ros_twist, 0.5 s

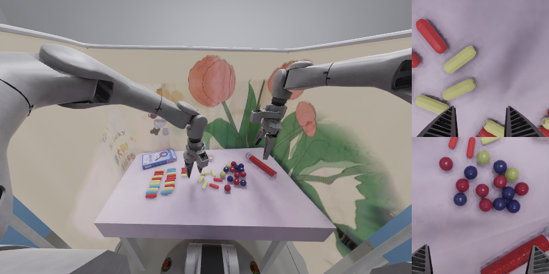R 431 -245 205, 0 8 -100, 100 0 0, 119. L 395 100 65, 15 7 -99, -56 83 -2, 60. Base. Camera -122 25 579, 88 2 -48, 3 -100 1

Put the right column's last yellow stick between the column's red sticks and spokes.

right_twist: {linear: {x: 0.000, y: 0.000, z: 0.000}, angular: {x: 0.00, y: 0.00, z: 0.00}}
right_gripper: {position: 0.119}
left_twist: {linear: {x: 0.051, y: 0.108, z: 0.003}, angular: {x: 0.09, y: -0.12, z: -1.08}}
left_gripper: {position: 0.060}
cmd_vel: {linear: {x: 0.000, y: 0.000}, angular: {z: 0.000}}
